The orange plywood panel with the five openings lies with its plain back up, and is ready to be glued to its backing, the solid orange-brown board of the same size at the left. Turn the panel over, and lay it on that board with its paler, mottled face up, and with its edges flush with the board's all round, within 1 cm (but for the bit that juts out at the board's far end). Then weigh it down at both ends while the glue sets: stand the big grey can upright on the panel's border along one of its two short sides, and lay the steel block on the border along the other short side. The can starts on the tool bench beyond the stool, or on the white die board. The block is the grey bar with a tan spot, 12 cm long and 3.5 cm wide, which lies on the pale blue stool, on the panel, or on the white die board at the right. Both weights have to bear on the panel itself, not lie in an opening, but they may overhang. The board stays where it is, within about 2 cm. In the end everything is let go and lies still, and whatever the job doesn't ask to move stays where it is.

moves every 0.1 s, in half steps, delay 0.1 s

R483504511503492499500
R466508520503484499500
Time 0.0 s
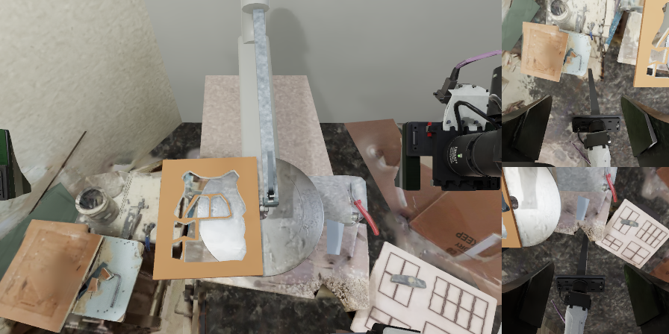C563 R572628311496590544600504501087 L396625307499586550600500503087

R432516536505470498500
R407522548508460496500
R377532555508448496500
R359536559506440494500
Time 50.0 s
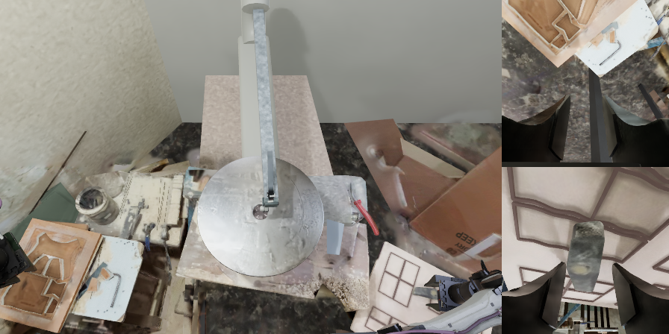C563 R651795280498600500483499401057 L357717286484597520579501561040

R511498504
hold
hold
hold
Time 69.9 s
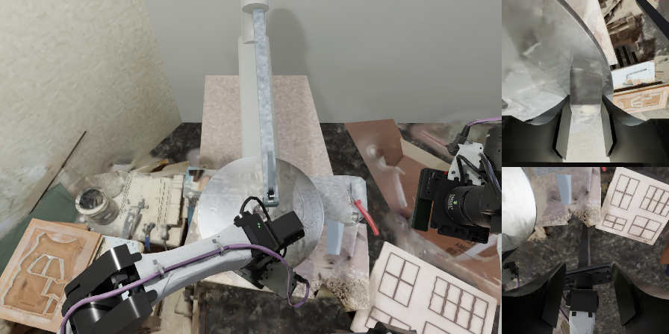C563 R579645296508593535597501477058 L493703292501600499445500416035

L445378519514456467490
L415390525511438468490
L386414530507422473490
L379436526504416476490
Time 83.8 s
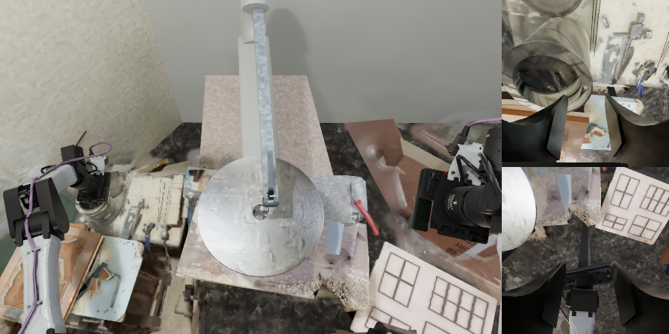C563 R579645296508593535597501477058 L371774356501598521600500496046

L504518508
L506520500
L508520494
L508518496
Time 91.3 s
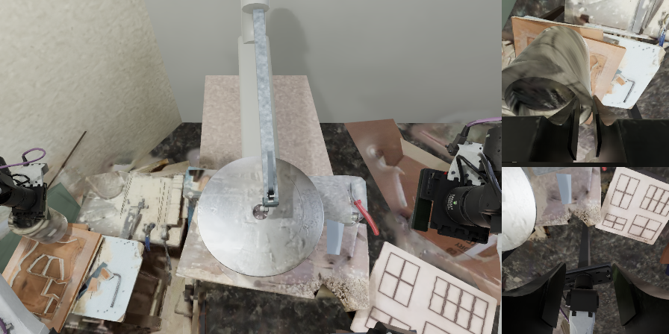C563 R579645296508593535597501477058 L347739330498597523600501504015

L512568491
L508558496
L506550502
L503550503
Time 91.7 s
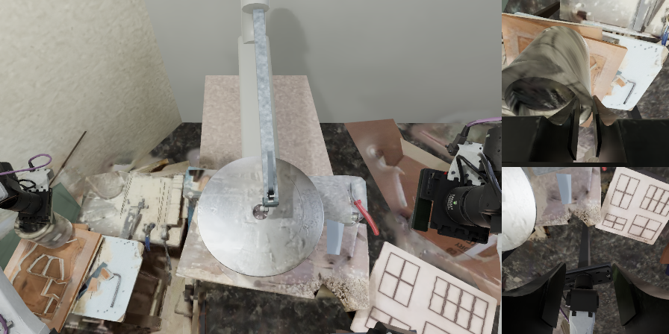C563 R579645296508593535597501477058 L348745329499598521600500505015

L503552503
L506554502
L506550500
L507542498
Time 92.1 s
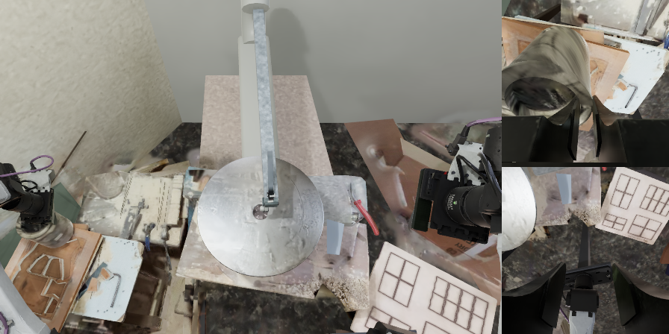C563 R579645296508593535597501477058 L348748329498598522600501505015

L507536498
L506534500
L506534500
L507534498
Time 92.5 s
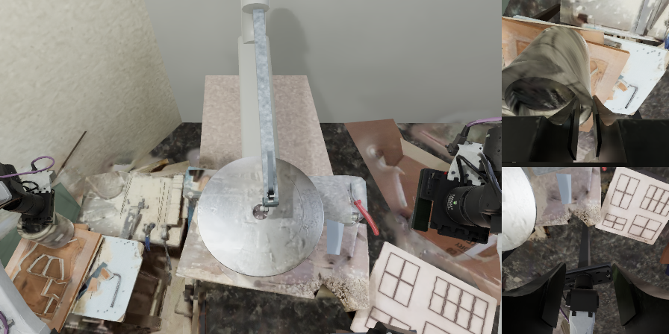C563 R579645296508593535597501477058 L348749330498598522600501505015

L508530496
L508520494
L503508497
L503506497
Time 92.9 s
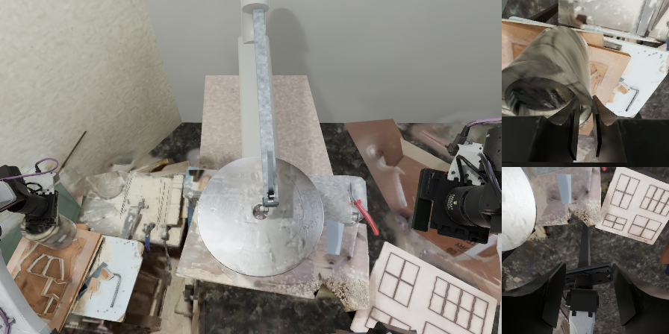C563 R579645296508593535597501477058 L348752330498598521600501504015

L503506497
L503506497
L503506497
L503506497
L503506497
L503506497
L503506497
L503506497
L503504499
L503508497
L503510497
L503510497
L503510497
L503510497500500500531
L503510497500500500531
L501510496500500500526
L502510488
L505510487
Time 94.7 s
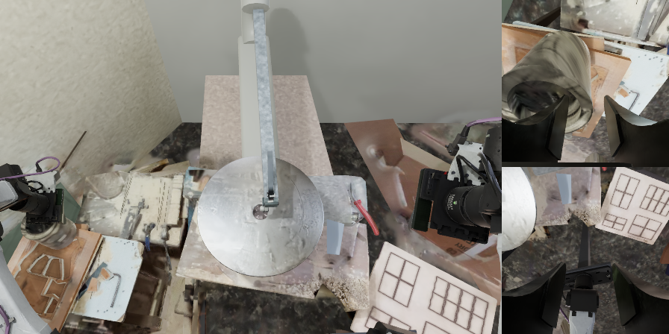C563 R579645296508593535597501477058 L348752331497597523600502504044

L506510487
L506510487
L503500491
L502490494500500500500
L497478503502500501500
L492466510506500502500
L483438524511500506500
L476410538518500510500
L486382521514500509500
L497354501513500506500
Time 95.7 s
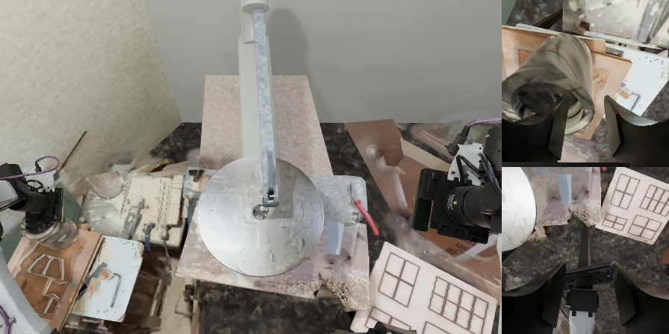C563 R579645296508593535597501477058 L348751332496597524600503504045

L515352469504500501500
L530368445497500497500
L539398431490500492500
L544420422485500488500
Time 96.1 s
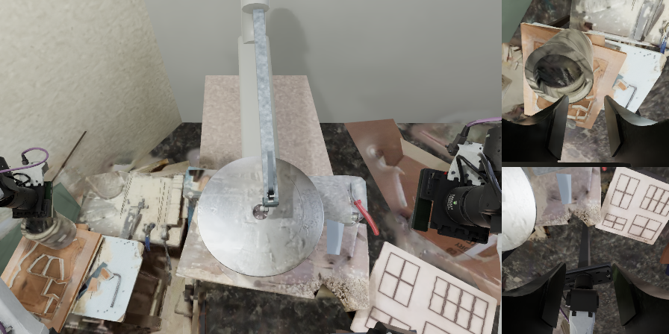C563 R579645296508593535597501477058 L349735330493596528600506505045

L535436436486500491500
L526442450490500492500
L516446467495500496500
L510450476
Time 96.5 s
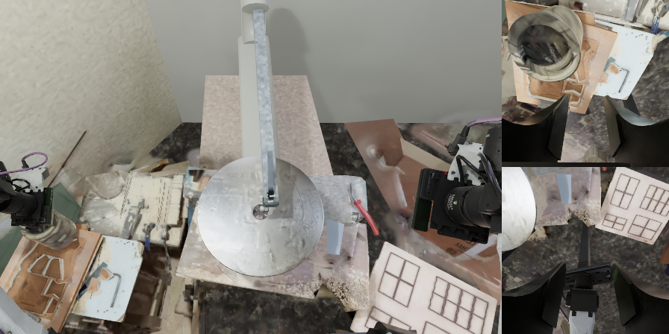C563 R579645296508593535597501477058 L353731323496597523600503504045

L507452479
L507452481
L507452481
L505456487
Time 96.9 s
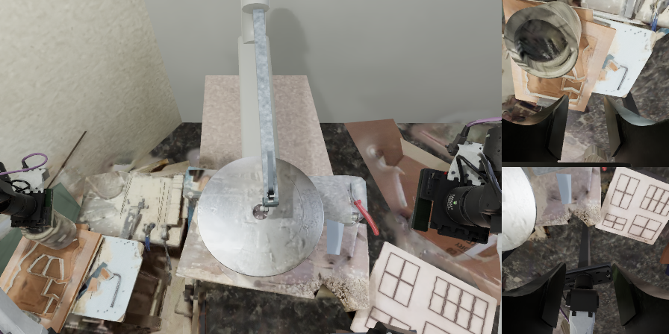C563 R579645296508593535597501477058 L354730322497597522600502504045

L501466492
L500482494
L503496492
L502504494
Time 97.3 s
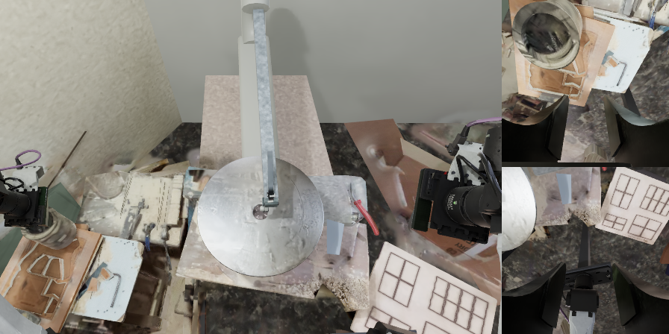C563 R579645296508593535597501477058 L354725321497597523600502505045

hold
hold
hold
hold
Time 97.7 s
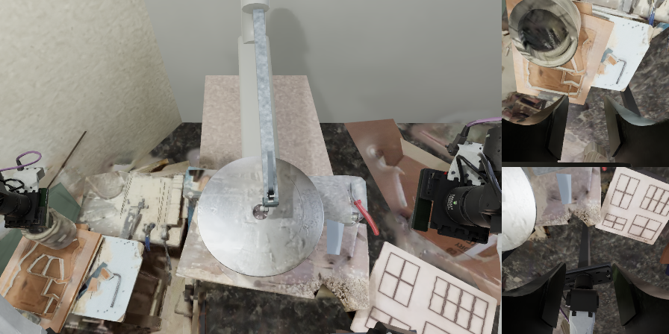C563 R579645296508593535597501477058 L354725320497598522600502504045

hold
hold
hold
hold
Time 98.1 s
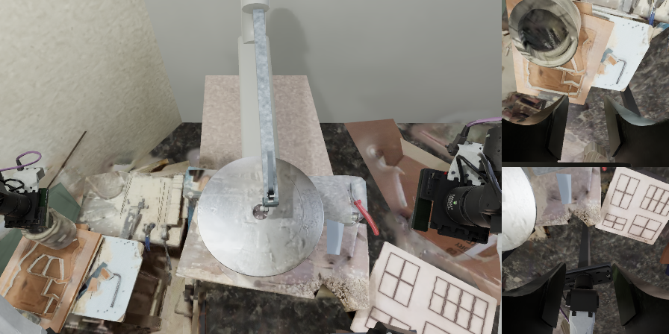C563 R579645296508593535597501477058 L354725320497598522600502504045

hold
hold
hold
hold
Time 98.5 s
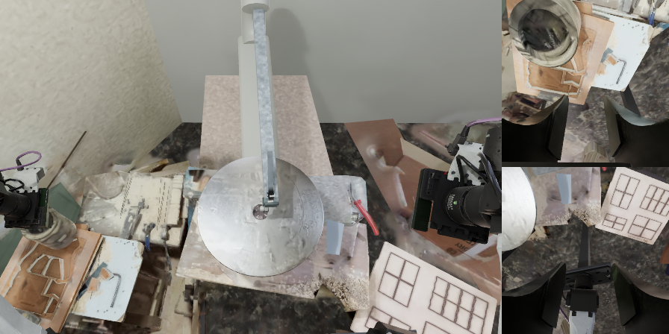C563 R579645296508593535597501477058 L354725320497598522600502504045

hold
hold
hold
hold
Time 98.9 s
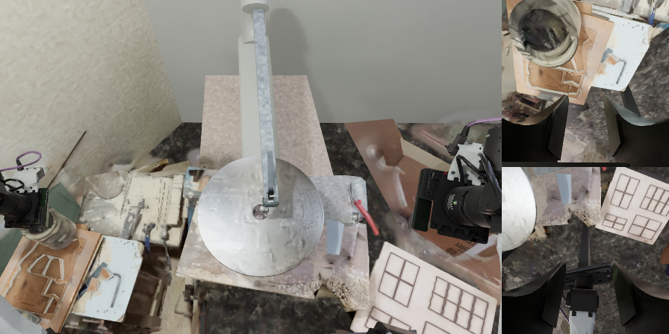C563 R579645296508593535597501477058 L354725320497598522600502504045

done
